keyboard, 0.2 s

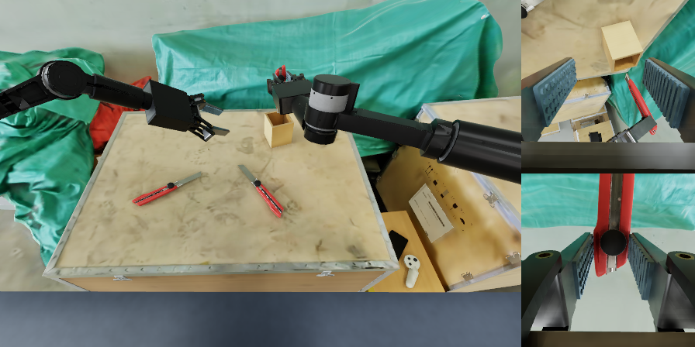R 62 402 657, -13 27 95, -98 9 -16, 31. L -108 462 534, 65 64 42, -30 -30 91, 59. Base. Head 0 53. Camera 665, 0 79 61, 100 0 0

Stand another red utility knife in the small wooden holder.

R> a1 f1 w1 x31 L> z2
